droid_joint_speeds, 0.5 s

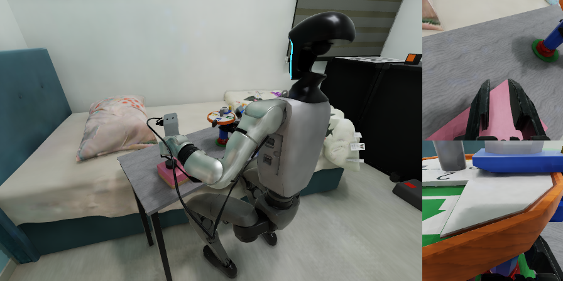R joints -47 -52 79 -4 55 -22 -34, 358 -28 183, 89 45 -5, 45 -89 0, 40. L joints -3 42 16 -4 -35 36 -49, 306 227 202, 70 -56 -44, -55 -82 17, 23. Camera -272 501 563, 70 -51 -49, -59 -81 0

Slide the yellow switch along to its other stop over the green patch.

[0.00, 0.00, 0.00, 0.00, 0.00, 0.00, 0.00, 1.00, -0.25, 0.04, -0.11, 0.07, -0.05, 0.13, -0.06, 0.73]
